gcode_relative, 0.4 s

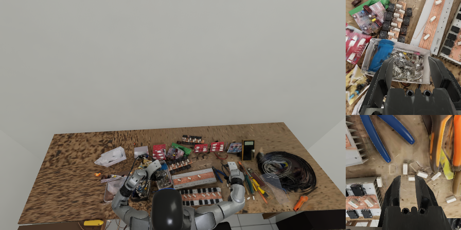R 240 -381 53, 16 -1 -99, -7 -100 -1, 22. L 286 65 155, 34 -65 -67, -88 -48 2, 54. Camera -129 -13 1134, 68 -2 -74, -5 -100 -2

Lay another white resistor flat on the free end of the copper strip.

T1 G91 G1 X-0.9 Y1.4 Z-13.2 A-0.4 B0.1 C1.0 S23.3
T2 G91 G1 X0.0 Y0.0 Z0.0 A0.0 B0.0 C0.0 S55.1
